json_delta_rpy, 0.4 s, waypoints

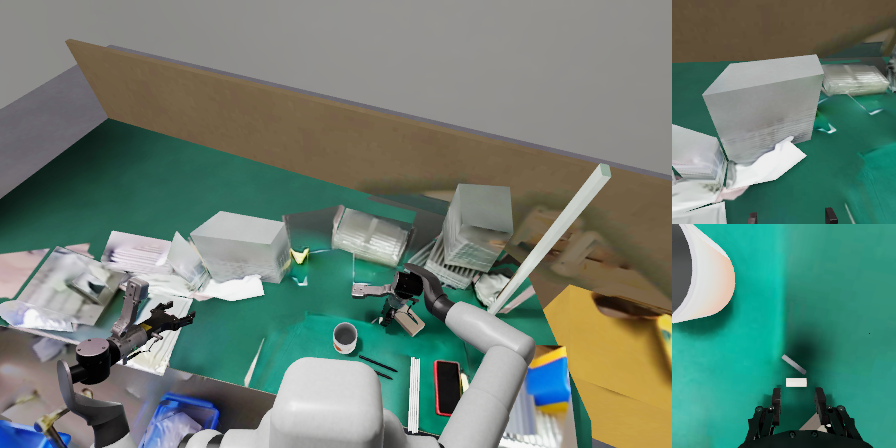R 470 -170 37, 3 17 -98, 99 -15 0, 35. L 358 429 283, 75 -32 -58, -37 -93 3, 71. Camera -59 -8 1217, 62 1 -78, 3 -100 1

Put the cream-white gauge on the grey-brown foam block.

{"right": {"position": {"x": -0.3, "y": -1.1, "z": -23.6}, "rotation": {"roll": -0.1, "pitch": 0.1, "yaw": 0.0}, "grip": 0.36}}
